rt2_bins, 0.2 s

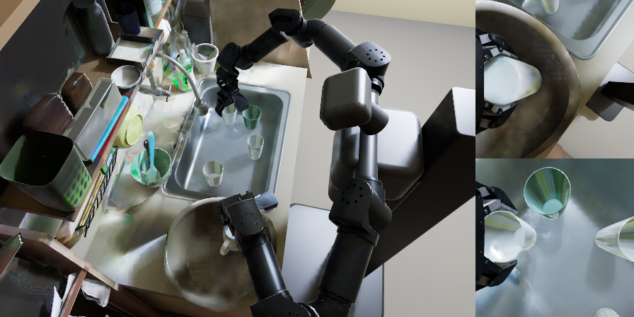R 482 -353 100, -1 0 -100, 69 72 -1, 81. L 323 240 233, 1 2 -100, -58 82 1, 77. Camera 237 624 1336, 11 -51 -85, -98 -21 0

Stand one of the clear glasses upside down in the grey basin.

0 127 131 136 133 129 129 103 127 128 120 128 128 128 106
